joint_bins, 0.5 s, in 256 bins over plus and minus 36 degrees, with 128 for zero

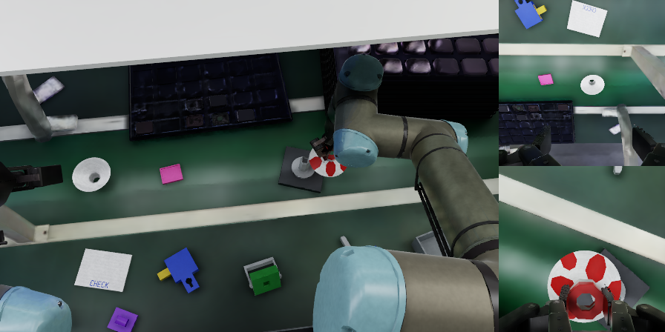R joints 76 -80 113 -123 -90 -33, 520 -250 121, 0 0 -100, -35 94 0, 37. L joints 73 -127 112 -104 -82 -15, 374 326 429, 47 1 -88, -2 100 0, 88. Camera 72 2 1024, 43 -5 -90, -11 -99 0

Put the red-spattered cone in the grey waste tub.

37 90 168 126 128 125 79 128 128 128 128 128 128 255
